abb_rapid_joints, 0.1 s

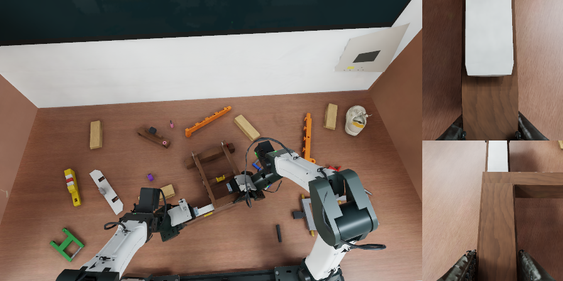R joints 14 111 63 -49 -52 -96, 260 -49 74, -26 74 -62, 95 30 -4, 28. L joints -7 80 25 -24 29 61, 197 139 32, 12 -51 -85, -95 -30 5, 28. Camera 57 43 865, 48 -3 -88, -7 -100 -1
T_ROB_R: MoveAbsJ [13.9,110.9,62.6,-48.9,-51.6,-96.5], vmax, fine, tool0;
T_ROB_R: g_MoveTo 28.3;
T_ROB_L: MoveAbsJ [-7.2,80.2,25.4,-23.9,28.8,61.3], vmax, fine, tool0;
T_ROB_L: g_MoveTo 28.4;

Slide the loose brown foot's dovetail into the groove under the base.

T_ROB_R: MoveAbsJ [14.0,110.8,62.2,-48.3,-52.4,-96.1], vmax, fine, tool0;
T_ROB_R: g_MoveTo 0.0;
T_ROB_L: MoveAbsJ [-7.9,80.4,25.8,-23.6,28.3,60.6], vmax, fine, tool0;
T_ROB_L: g_MoveTo 0.0;
